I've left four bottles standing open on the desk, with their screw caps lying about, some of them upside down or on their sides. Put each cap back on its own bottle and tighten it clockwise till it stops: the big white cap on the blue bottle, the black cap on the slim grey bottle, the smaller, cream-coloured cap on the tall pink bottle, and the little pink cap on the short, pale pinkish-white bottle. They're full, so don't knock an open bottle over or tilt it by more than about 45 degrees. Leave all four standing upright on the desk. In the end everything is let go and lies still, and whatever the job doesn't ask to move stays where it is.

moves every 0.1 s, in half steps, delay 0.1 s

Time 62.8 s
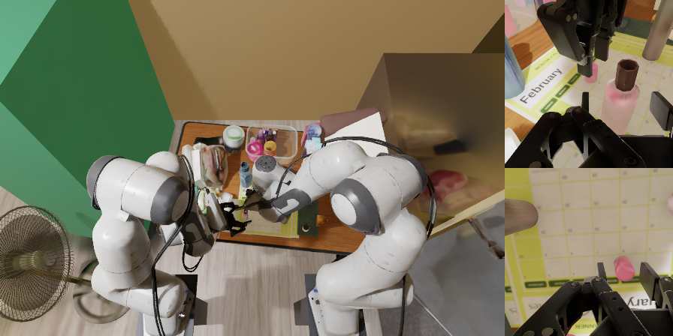C562 R513797362501600500401501516040e567644311 L498792348583542538542500409065e440646312

R495516504
R493514504
R494512506
R494508506
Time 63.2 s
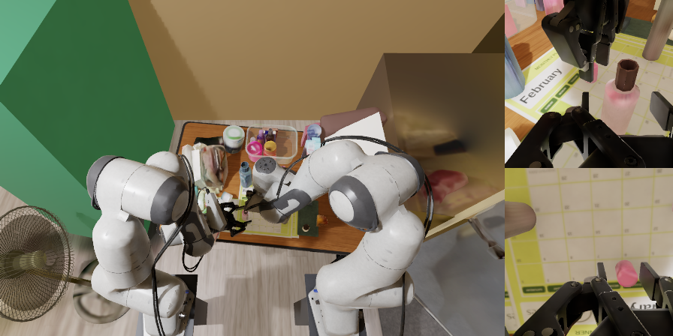C562 R513799361501600500401501516040e567645313 L498792348583542538542500409065e440646312

R496504506
R496502506
R496500506
R495500504
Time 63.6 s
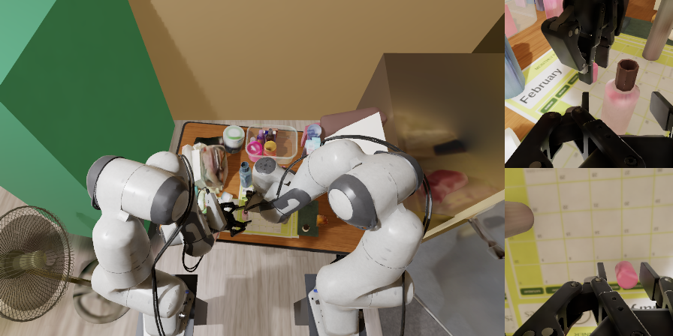C562 R512799362500600500401500516040e567645314 L498792348583542538542500409065e440646312

hold
R500500500498502501460
R502500499498502501460
R502500499500500500463
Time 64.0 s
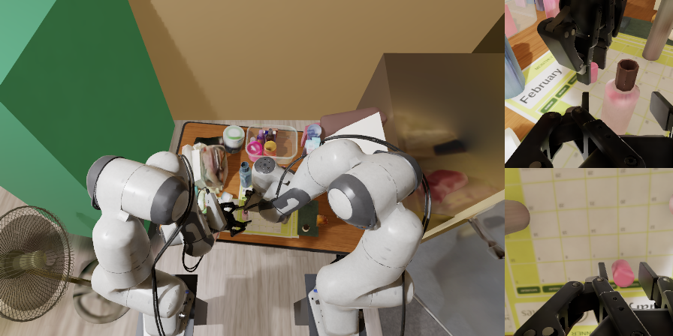C562 R512799362500600500401500516033e567645314 L498792348583542538542500409065e440646312

R502500499500500500473
R502500499500500500479
R502500499500500500480
R502500499500500500480
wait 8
R501460497
R501420497
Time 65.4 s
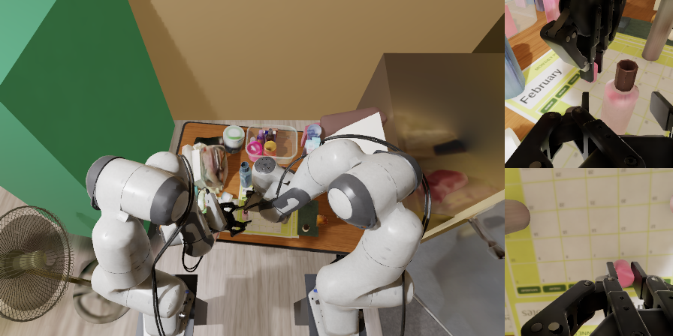C562 R512799362500600500401500517021e567645313 L497791348583542538542500409065e439646312

R504420499499452498490
R513436496503404495490
R518462492503368495490
R518482486500352494490
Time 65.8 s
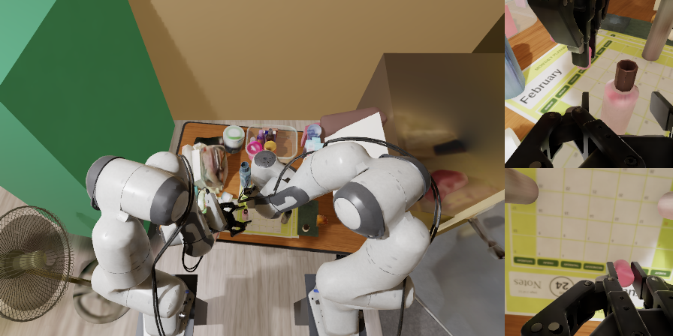C562 R510790364498600501402498482021e569642308 L497791348583542538542500409065e439646312

R517490488498346494490
R515492493501340496490
R508466493501370496490
R502440493501398496490
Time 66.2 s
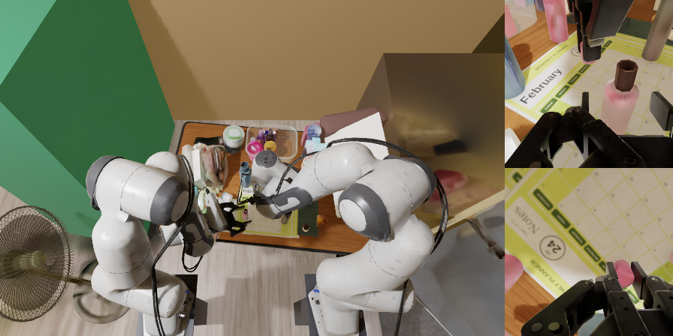C562 R511789363498600500441499419021e571641306 L497791348583542538542500409065e439646312

R492426488501422496490
R489418487502432493490
R483424480504438492490
R479432475503440491490
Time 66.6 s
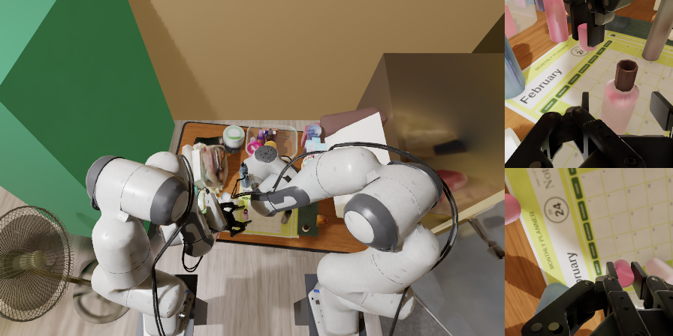C562 R507780361496600499474498404021e570638299 L497791348583542538542500409065e439646312

R475440468504440492490
R472446465504440492490
R473450462504444492490
R476456464504450492490
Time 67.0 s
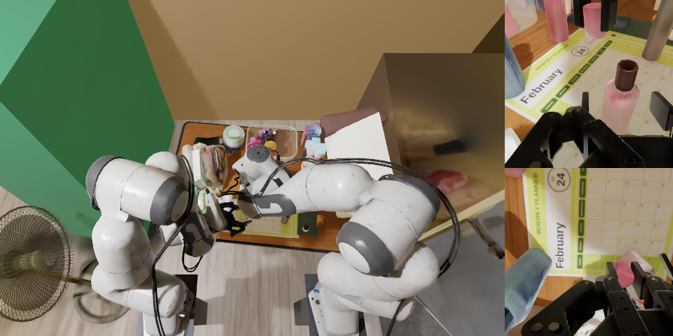C562 R502774356498600499502499400021e564636288 L497791348583542538542500409065e439646312

R478460465504458494490
R486468477503472495490
R491476480503480497490
R494482481501486497490
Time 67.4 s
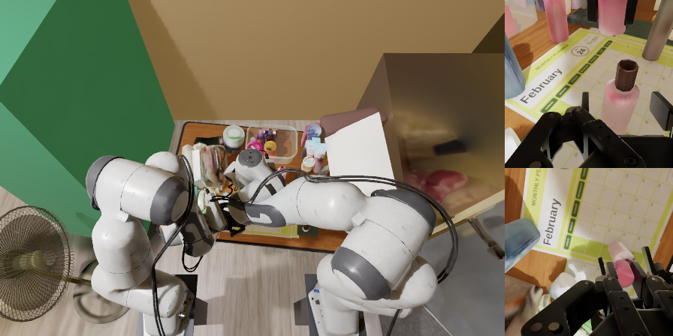C562 R498770352499600500519500402021e560635280 L497791348583542538542500409065e439646312

R493486479499488498490
R495488478499490498490
R495488478499492498490
R495488478501492497490
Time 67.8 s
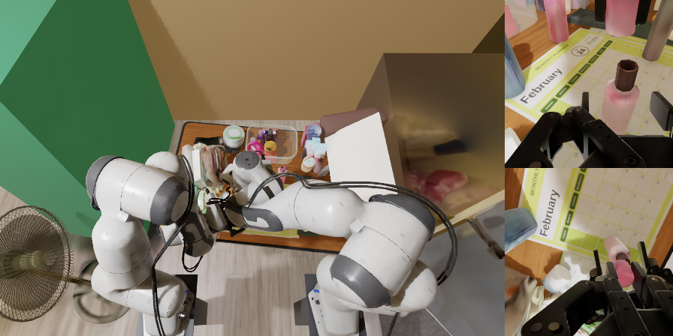C562 R496770350499600500523500403021e560635278 L497791348583542538542500409065e439646312

R495488478501492497490
R499488484501494497490
R503490489
R506490492
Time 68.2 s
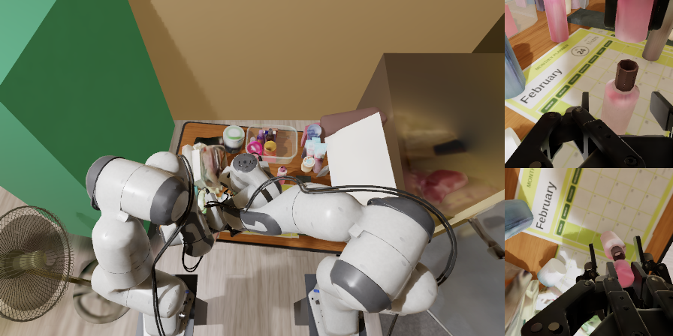C562 R495769348499600501525501403021e559635276 L497791348583542538542500409065e439646312

R506492494
R506492494
R506492494
R506492494
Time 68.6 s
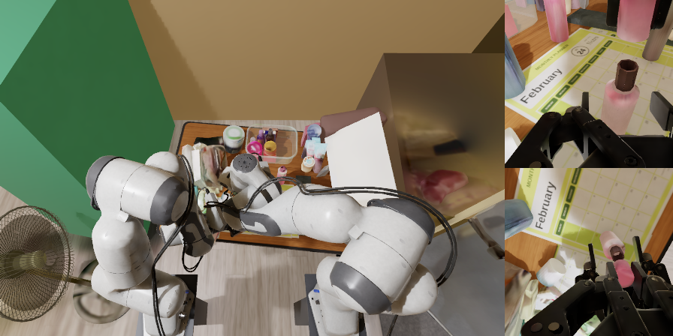C562 R495769347499600500526500403021e559635276 L497791348583542538542500409065e439646312

R505494496
R503496497
hold
hold
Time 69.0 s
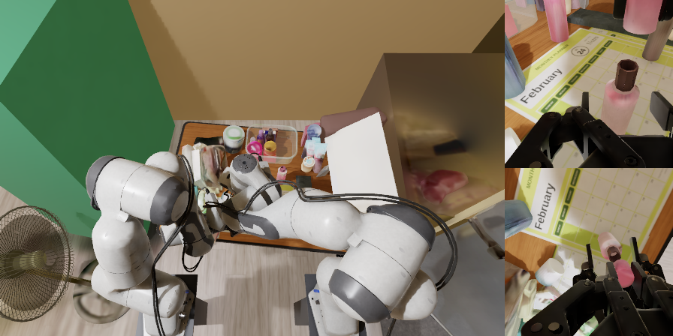C562 R495768347500600501527501404021e558635273 L497791348583542538542500409065e439646312

hold
hold
hold
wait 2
L500500500500502500460
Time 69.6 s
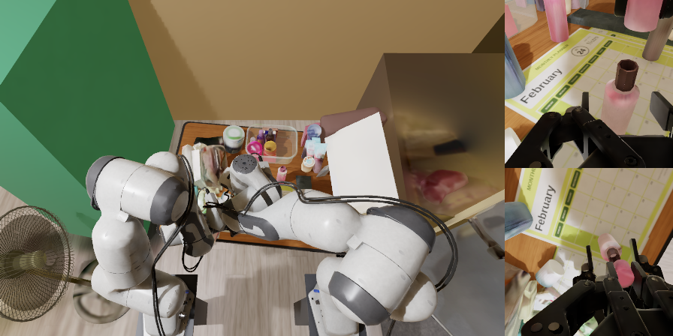C562 R496768347500600501526501404021e558635272 L497791348583542538542500409065e439646312

L500500500500502500460
L500500500500502500460
L500500500500502500460
L500500500500502500460
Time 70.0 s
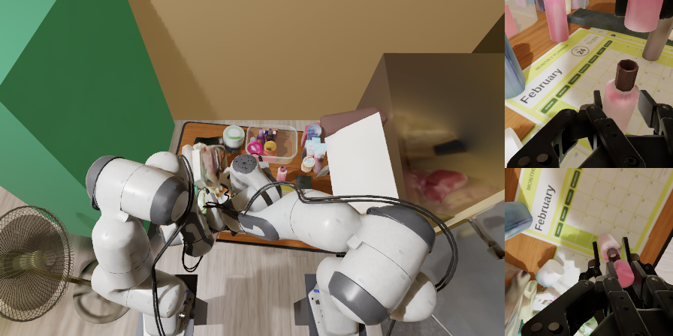C562 R496768347500600501526501404021e558635272 L497791348583542538542500409033e439646312

L500500500500502500467
L500500500500502500469
R497498503 L500500500500502500469
R497498503 L500500500500500500470
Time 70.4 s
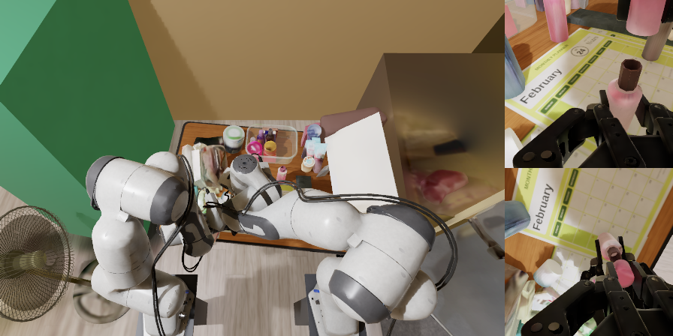C562 R496769346500600500526500404021e558635273 L497791348583542537541500409031e439646312

R497498505
R497498505
R499498504
hold
R501518504 L501502502
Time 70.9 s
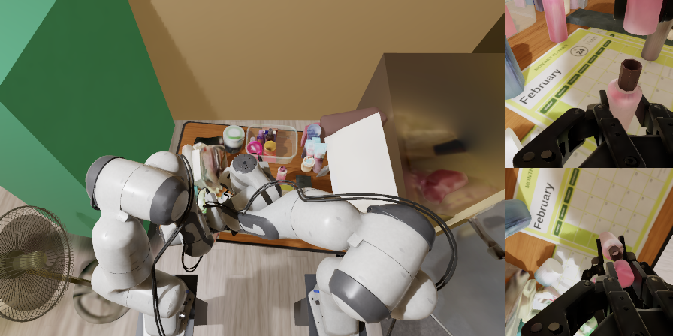C562 R495768347500600500526500404021e558635274 L497791348583542537541500409031e439646312

R503536503 L501502502
R501544504 L501502502
R498546501 L500504500
R496544495 L500504500
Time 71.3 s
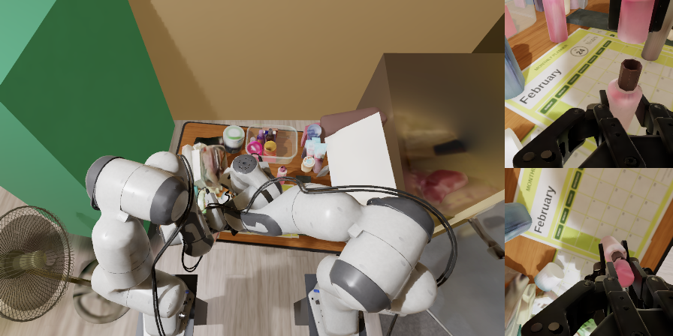C562 R496771348501600500527500404021e559635278 L497791348583542537541500409031e439646312

R494542494
R494540494
R493536492
R496536493
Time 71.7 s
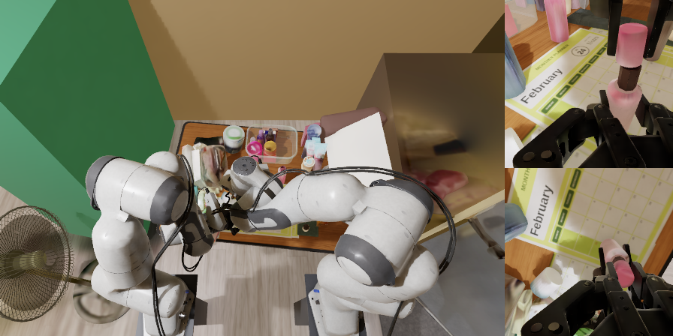C562 R496776348501600500527500404021e563636289 L497791349583542538542499409031e439646312

R499530496 L501502496
R499528496 L501502496
R499526496 L501502496
R499524496 L501502496
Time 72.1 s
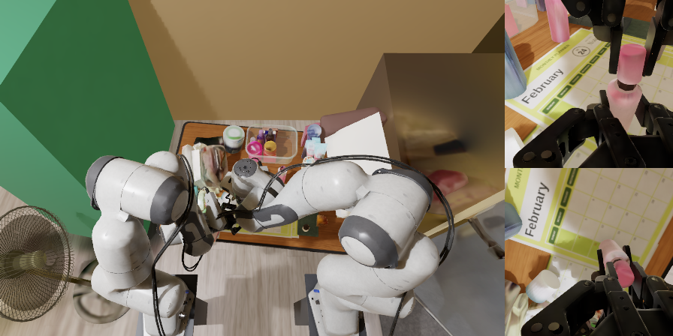C562 R496780347500600499527499404021e566637295 L497791349583542538542499409031e439646312

R499518496 L501502496
R499514496 L501504496
R499514496 L501502496
R499514496 L501502496
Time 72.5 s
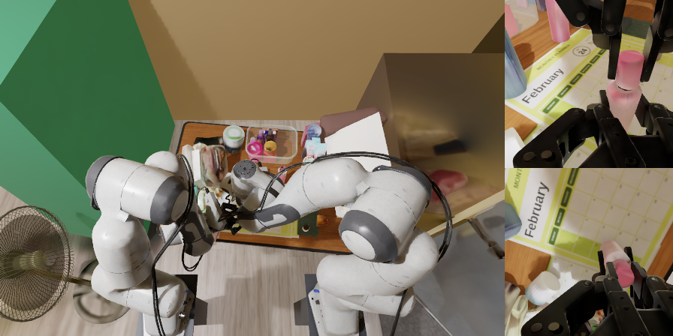C562 R496781348500600500527500404021e566638297 L497791349583542538542499409031e439646312

R501512496 L503502495
R501512496 L503502495
R501512496 L503502495
R501512496 L503502495
R501512496 L503502495
R501512496 L503502495
R501512496 L503502495
R501512496 L503502495
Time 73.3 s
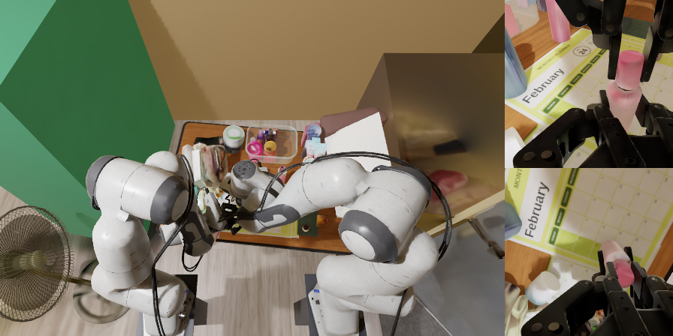C562 R496781348501600500527500404021e566638297 L497791349582542538542500409031e439646312

R501512496 L503502495
R501512496501526502490 L503502495
R501512496503552501490 L503502495
R501512496502570499490 L503502495
R501512496502580499490 L503502495
R501512496501584502490 L503502495
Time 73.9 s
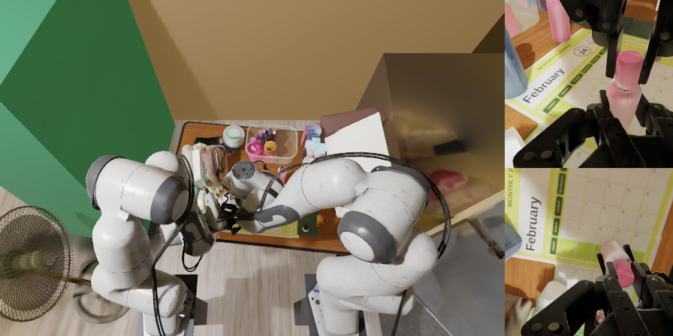C562 R495781348501600500499500400021e565638296 L497791349582542539542500409031e439646312

R501512496501588502490 L503502495
R501512496501588504490 L503502495
R501512497501590504490 L503502495
R503512497499564504490 L503502495
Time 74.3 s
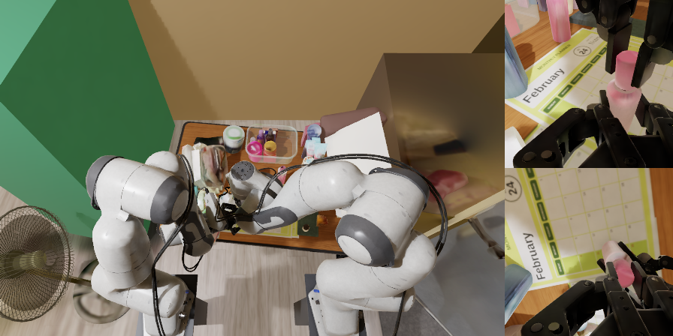C562 R495781348502600501458501409021e564637295 L497791349582542539543500409031e439646312

R503512497499540503490 L503502495
R503512497499520503490 L503502495
R503512497501512502490 L503502495
R503512497501508502490 L503502495
